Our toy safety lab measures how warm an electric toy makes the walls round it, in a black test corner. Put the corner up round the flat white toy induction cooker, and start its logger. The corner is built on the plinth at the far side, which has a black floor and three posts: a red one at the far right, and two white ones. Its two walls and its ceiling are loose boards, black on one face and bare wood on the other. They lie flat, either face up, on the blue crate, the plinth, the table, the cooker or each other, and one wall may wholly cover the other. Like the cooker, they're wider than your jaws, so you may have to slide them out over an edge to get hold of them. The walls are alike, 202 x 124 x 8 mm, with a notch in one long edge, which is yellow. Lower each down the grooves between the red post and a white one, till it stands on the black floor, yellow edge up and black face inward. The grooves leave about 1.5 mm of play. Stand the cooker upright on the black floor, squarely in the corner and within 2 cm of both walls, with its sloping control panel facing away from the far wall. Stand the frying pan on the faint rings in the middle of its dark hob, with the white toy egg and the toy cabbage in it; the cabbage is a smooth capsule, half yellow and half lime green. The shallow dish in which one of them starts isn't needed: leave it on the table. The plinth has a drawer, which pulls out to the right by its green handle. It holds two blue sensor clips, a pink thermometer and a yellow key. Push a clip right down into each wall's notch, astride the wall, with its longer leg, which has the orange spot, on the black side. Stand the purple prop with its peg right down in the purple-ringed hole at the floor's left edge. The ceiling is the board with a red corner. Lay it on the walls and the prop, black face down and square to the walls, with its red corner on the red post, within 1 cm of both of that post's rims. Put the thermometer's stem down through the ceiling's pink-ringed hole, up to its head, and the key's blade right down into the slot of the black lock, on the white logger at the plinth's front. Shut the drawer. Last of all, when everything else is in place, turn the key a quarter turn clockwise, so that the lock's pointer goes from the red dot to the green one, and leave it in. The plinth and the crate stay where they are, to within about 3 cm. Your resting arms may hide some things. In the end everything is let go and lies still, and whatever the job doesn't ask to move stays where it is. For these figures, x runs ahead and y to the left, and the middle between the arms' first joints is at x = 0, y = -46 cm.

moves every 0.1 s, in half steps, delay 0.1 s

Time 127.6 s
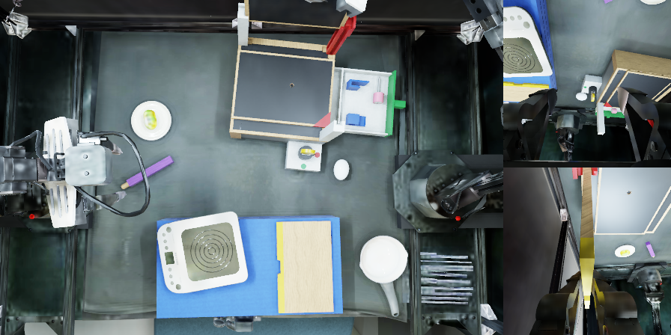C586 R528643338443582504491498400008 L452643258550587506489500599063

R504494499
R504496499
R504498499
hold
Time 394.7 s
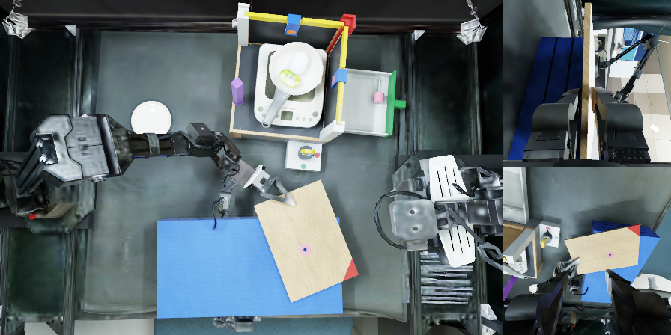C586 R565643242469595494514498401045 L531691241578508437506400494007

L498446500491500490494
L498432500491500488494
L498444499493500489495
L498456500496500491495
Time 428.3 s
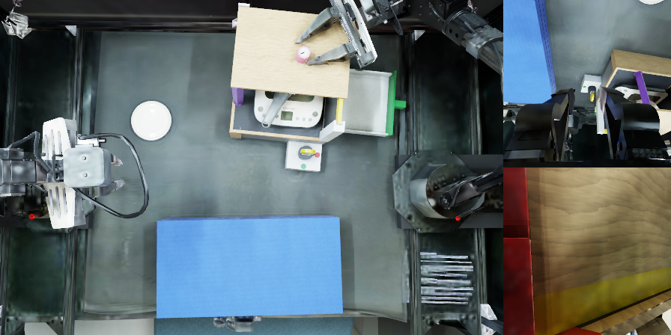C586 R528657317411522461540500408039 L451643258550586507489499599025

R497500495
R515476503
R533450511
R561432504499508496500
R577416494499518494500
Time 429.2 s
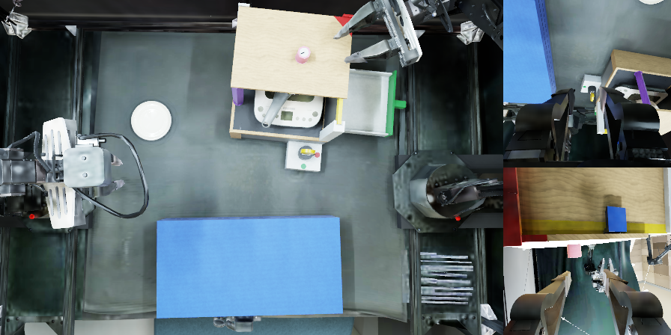C586 R546650315410530469530492405040 L451643258550586507489499599025

R573524480492522483460
R572528481492522483474
R570532481492522483493
R568536482492522483500
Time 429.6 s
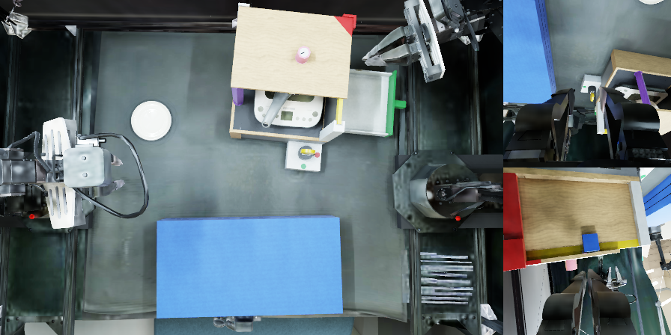C586 R560655312410538479516485402000 L451643258550586507489499599025

R568538484492520483500
R566542484492520483500
R564544485491520481500
R563546487493520481500
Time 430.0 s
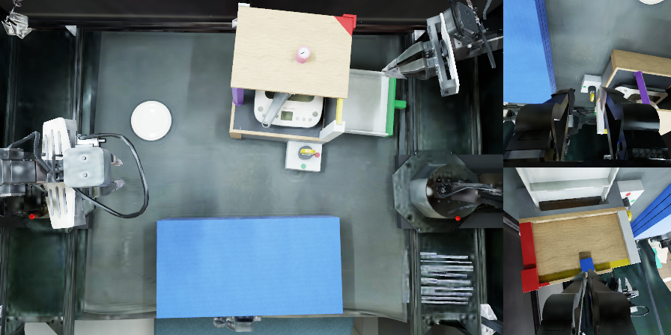C586 R571662310413547486504480402000 L451643258550586507489499599025

R561550488493520481500
R561552488491520481500
R561554489491520481500
R537534493495514489500
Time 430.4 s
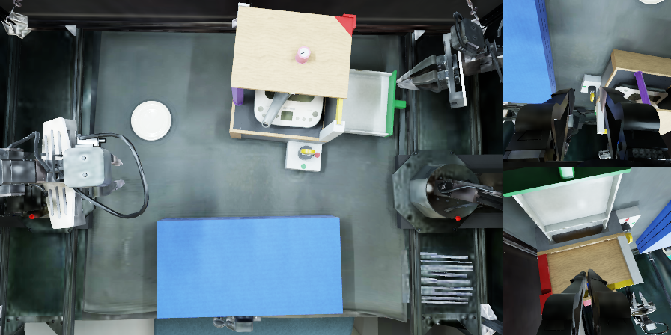C586 R582672308418557494490476404000 L451643258550586507489499599025

R535536494495514487500
R541544492496514484500
R553556491493518481500
R536538496495514489500
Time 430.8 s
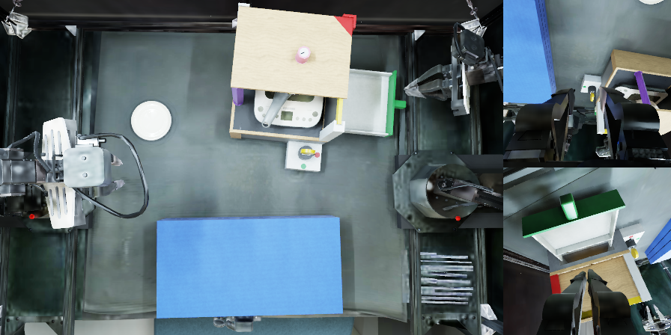C586 R592681306425566499478473406000 L451643258550586507489499599025

R532542495495512489500
R536552496495514487500
R542560494494514485500
R532544495495512489500
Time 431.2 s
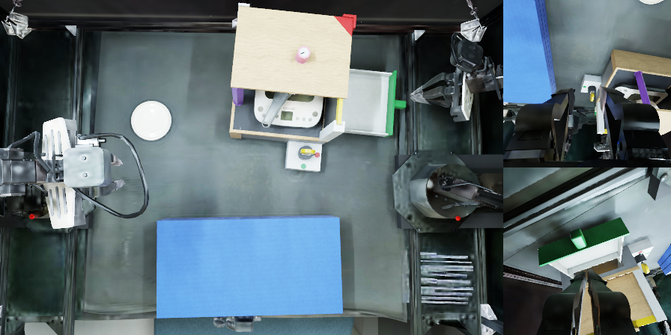C586 R599690305431573503468473409000 L451643258550586507489499599025

R519540495496508493500
R512538497499506494500
R512538497499504496500
R508532498497504497500
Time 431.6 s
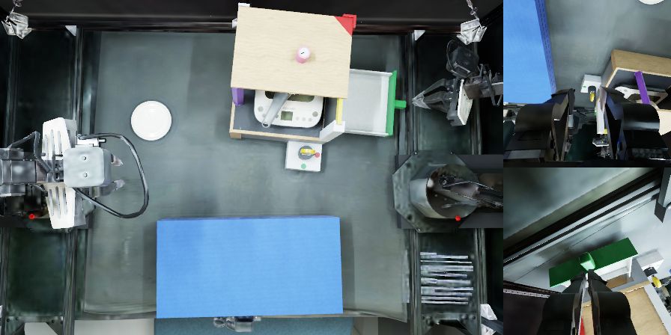C586 R604697305436577505462474411000 L451643258550586507489499599025

R508526498
R503522497498504499500
R503518497
R503516497500504498500
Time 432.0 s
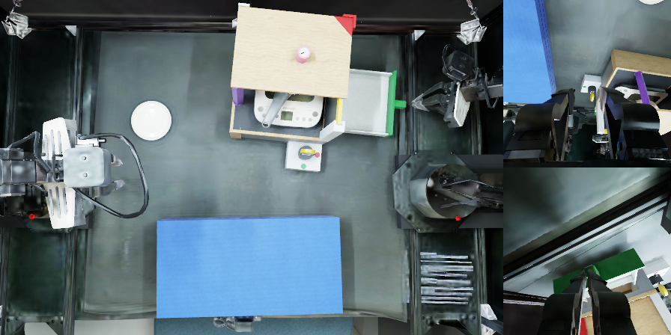C586 R606701305438578505460474412000 L451643258550586507489499599025

R501516498
R501516498
R500510500
R498506499
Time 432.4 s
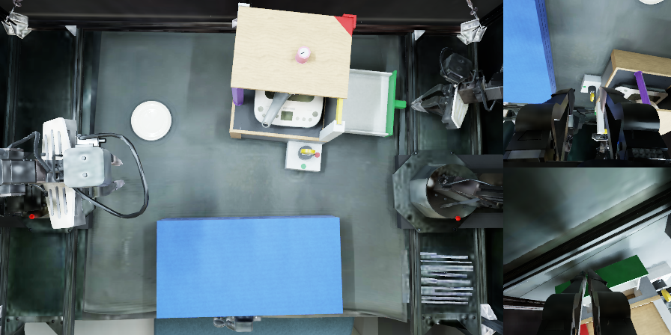C586 R607704304440579506459475412000 L451643258550586507489499599025

R495502497
R496500499
R493500498
R493500498
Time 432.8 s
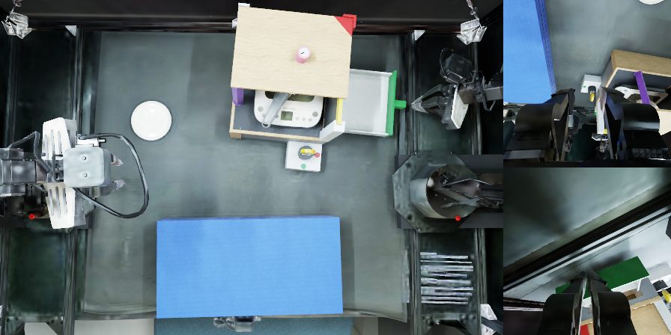C586 R607704304439579506459475413000 L451643258550586507489499599025

hold
hold
hold
hold
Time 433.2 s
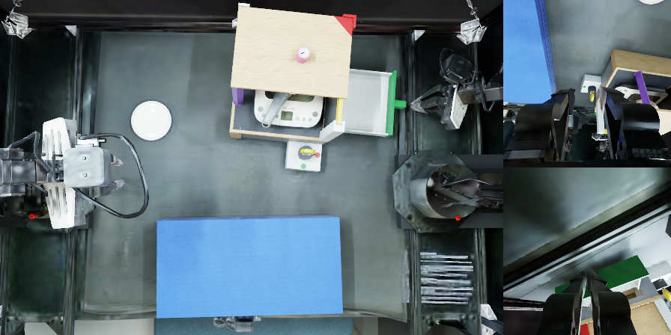C586 R606704304439579506458474413000 L451643258550586507489499599025

R488500501
R476500502
R468500504
R462498505
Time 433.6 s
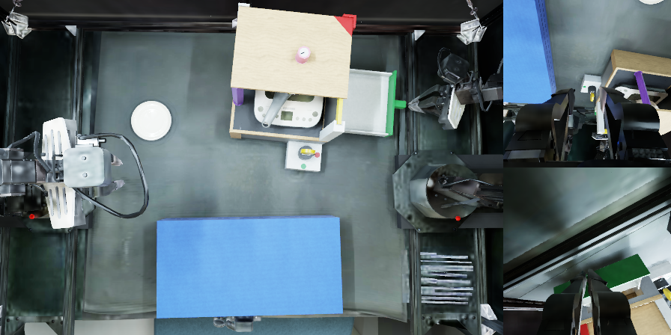C586 R604705305439579506458474413000 L451643258550586507489499599025

R448498506
R432498506
R419498507
R417496507
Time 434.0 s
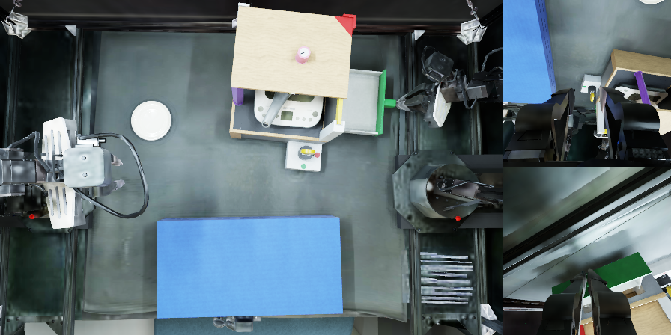C586 R597705305439579506458474413000 L451643258550586507489499599025

R417496507
R417496507
R417496507
R422496510
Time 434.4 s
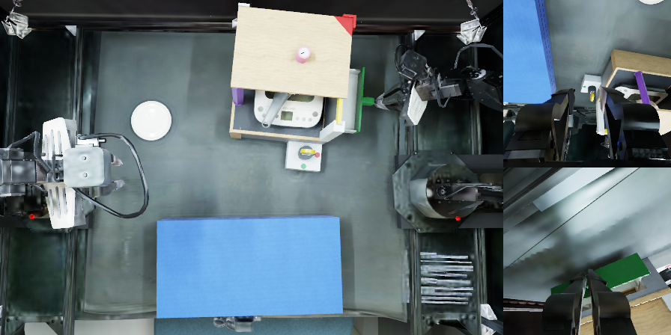C586 R582705306439579506458474413000 L451643258550586507489499599025

R446494513
R454494513
R456494515
R454494515
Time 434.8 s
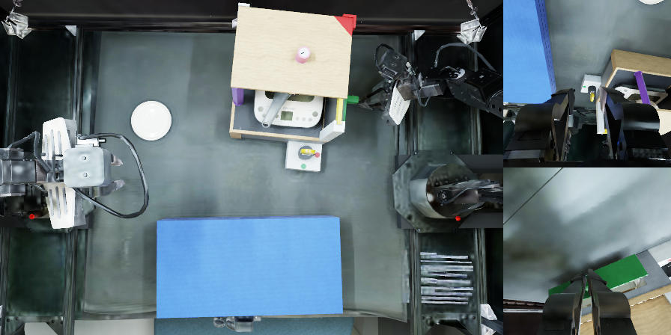C586 R573705306439579505458473413000 L451643258550586507489499599025

R460492514
R472492511
R478494511
R478494511
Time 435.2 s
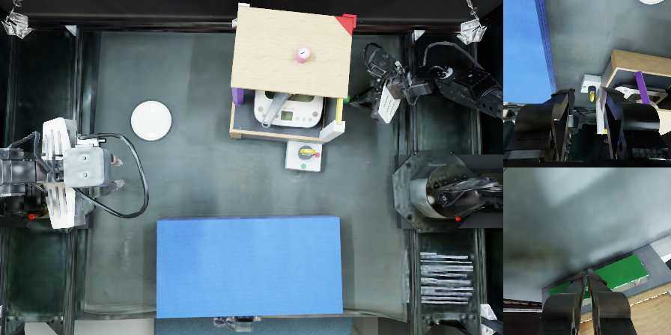C586 R568705307439579505458473413000 L451643258550586507489499599025

R476492510
R476492512
R476492510
R476492510
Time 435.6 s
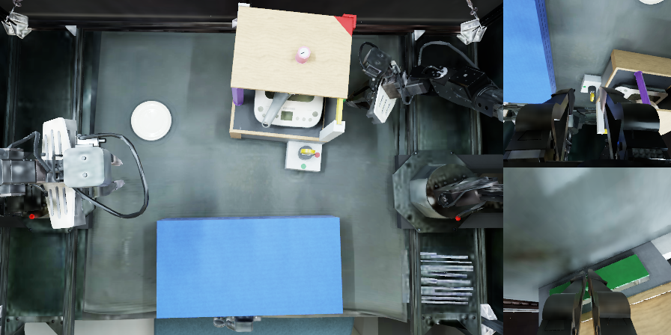C586 R565705307439579505458473413000 L451643258550586507489499599025

R480492511
R486492510
R488492509
R488490509
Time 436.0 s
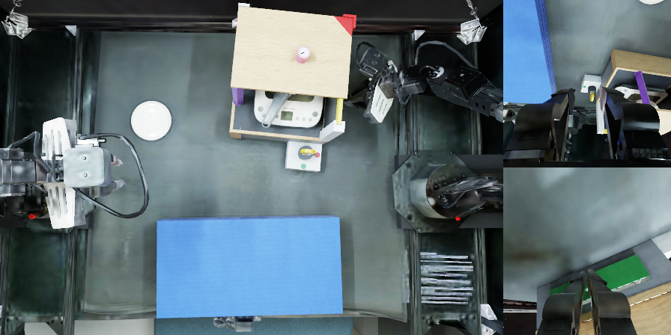C586 R564705307439579505458473413000 L451643258550586507489499599025

R488490509
R488490509
R488492509
R488490509
R488490509
R488490509
R488490509
R488490509
R488490509
R508476506
R528460506
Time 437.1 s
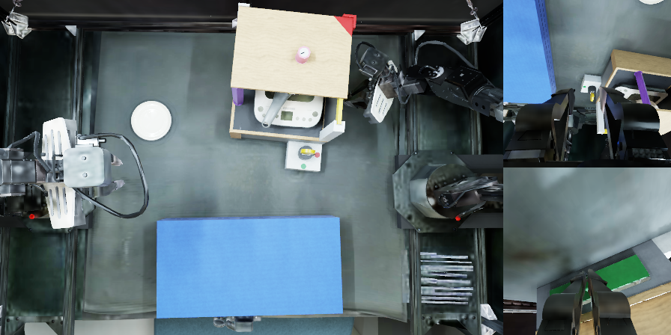C586 R564705307440579505458473413000 L451643258550586507489499599025

R519418504509494502500
R506386501513490501500
R487372487522476499500
R479372474528466497500
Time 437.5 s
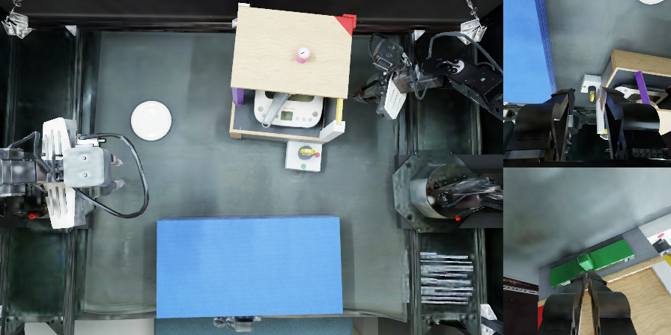C586 R566692307438578506461476411000 L451643258550586507489499599025

R479386464532462495540
R482396461532464495540
R486408460531464493538
R488416460531464493519
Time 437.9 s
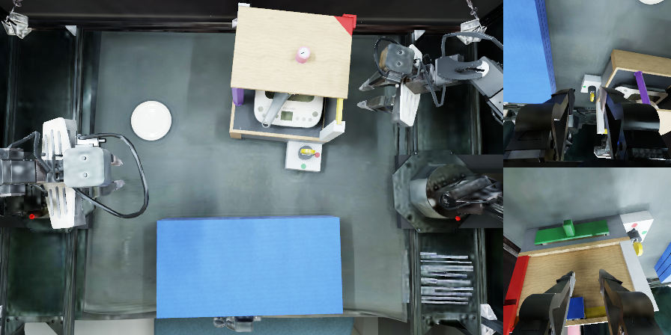C586 R562673300439579505482493402035 L451643258550586507489499599025

R490422459531464491507
R492428459531464491500
R496434458529464491500
R497438460529466491500
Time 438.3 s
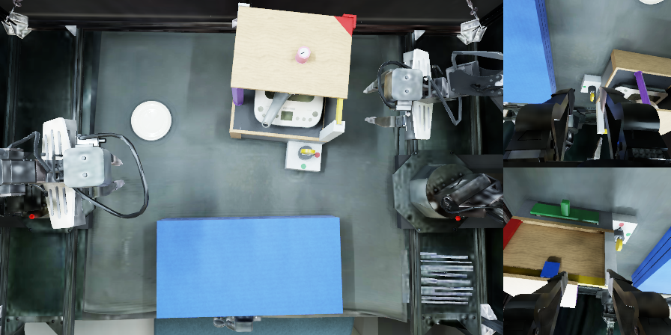C586 R561661292442582506504510401048 L451643258550586507489499599025

R499444463528466489500
R498448466528464489500
R499454469528464489500
R499460471528464487500
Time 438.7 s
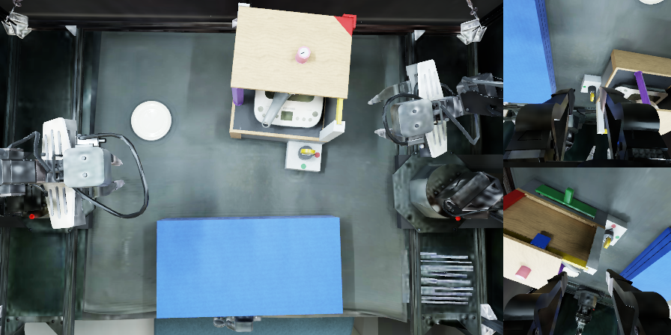C586 R561652284447584507527524407048 L451643258550586507489499599025

R498466476527464485500
R495470479527464485500
R490476484525466484500
R487482487524466482500
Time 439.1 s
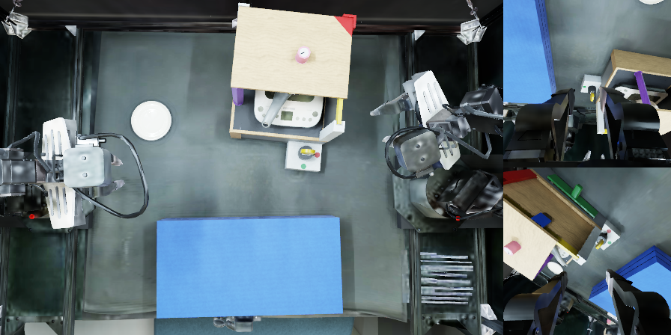C586 R561648279453588509549534420048 L451643258550586507489499599025

R482492492524466480500
R479500497524468478500
R471510499523468476500
R467516500521468475500
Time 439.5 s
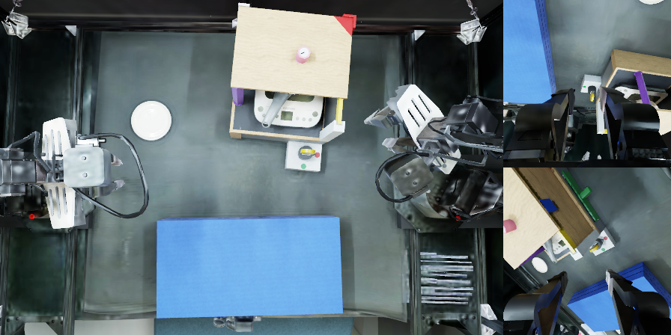C586 R559648277463592512569536437048 L451643258550586507489499599025

R459526502520468473500
R457530502520470473500
R453540503522470472500
R451548501522470472500
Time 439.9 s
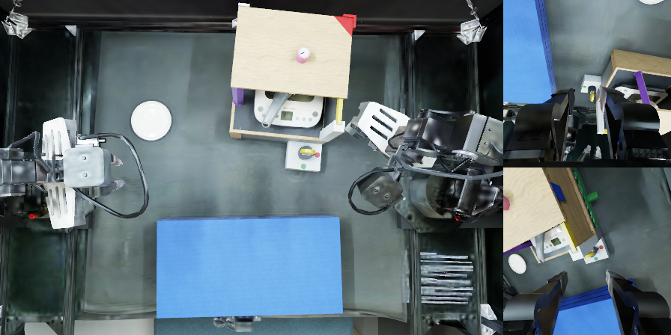C586 R553654276477596516585528455048 L451643258550586507489499599025

R451556499520472473500
R450560498519474475500
R461544499514480482500
R465548500515482484500
